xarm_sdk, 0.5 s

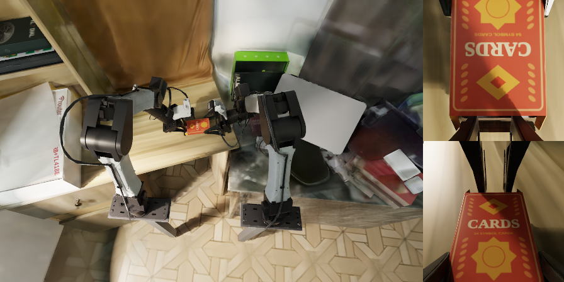R 332 17 45, -15 89 -42, 99 15 -3, 63. L 320 108 38, 6 -55 -83, -99 -17 3, 25. Camera -153 -23 848, 46 2 -89, 6 -100 1
right.set_servo_cartesian([332.2, 17.4, 44.8, -175.3, -65.0, 94.6])
right.set_gripper_position(541)
left.set_servo_cartesian([320.4, 107.9, 38.3, 177.7, -33.3, -79.1])
left.set_gripper_position(213)

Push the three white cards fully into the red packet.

right.set_servo_cartesian([331.0, 17.8, 46.7, -175.9, -66.1, 95.4])
right.set_gripper_position(347)
left.set_servo_cartesian([319.0, 105.2, 39.1, 177.0, -36.3, -78.9])
left.set_gripper_position(210)
